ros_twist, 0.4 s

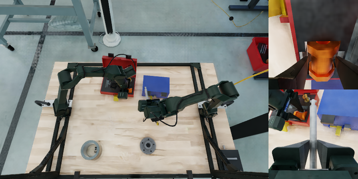R 33 -77 142, 57 40 -72, 19 -92 -35, 14. L 154 47 43, -1 -27 -96, 99 -11 3, 36. Camera -304 10 1007, 43 -1 -90, 0 -100 1

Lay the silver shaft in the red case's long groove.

right_twist: {linear: {x: 0.073, y: -0.002, z: 0.034}, angular: {x: 1.47, y: 0.46, z: -0.63}}
right_gripper: {position: 0.000}
left_twist: {linear: {x: -0.029, y: -0.026, z: 0.125}, angular: {x: -0.58, y: -0.15, z: -0.34}}
left_gripper: {position: 0.036}
